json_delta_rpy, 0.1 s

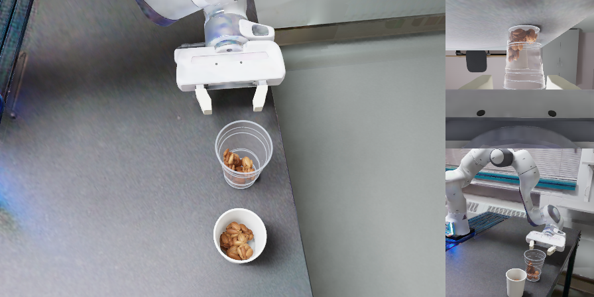R 585 -56 101, -1 -97 -24, 100 -1 0, 79. Camera 540 -390 580, 4 45 -89, 100 -8 0

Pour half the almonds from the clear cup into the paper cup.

{"arm": {"grip": 1.00}}
